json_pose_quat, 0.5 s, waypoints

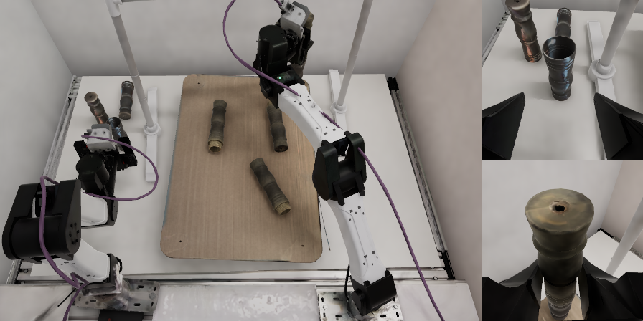R 630 -140 290, 82 -57 -1, -57 -82 1, 36. L 370 366 119, 97 17 -15, 17 -99 0, 78. Camera -141 -3 961, 50 1 -87, 5 -100 1
{"right": {"position": [0.630, -0.140, 0.290], "rotation": [0.217, 0.680, -0.209, 0.669], "gripper": 0.036}, "left": {"position": [0.370, 0.366, 0.119], "rotation": [0.055, -0.757, -0.064, -0.648], "gripper": 0.078}}

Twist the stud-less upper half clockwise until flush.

{"right": {"position": [0.631, -0.139, 0.288], "rotation": [0.216, 0.681, -0.203, 0.670], "gripper": 0.028}, "left": {"position": [0.370, 0.366, 0.120], "gripper": 0.077}}
